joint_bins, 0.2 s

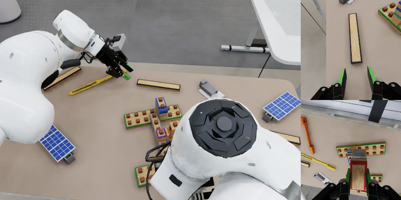R joints 44 -37 15 -147 -3 121 -133, 237 -85 204, 26 3 -96, -20 98 -3, 32. L joints -30 45 30 -76 -70 103 117, 706 124 57, -7 -70 -71, -99 10 0, 48. Camera 7 -29 738, 63 5 -77, 8 -100 0

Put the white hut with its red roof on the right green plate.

128 144 135 133 127 139 132 1 128 128 128 128 128 128 128 141
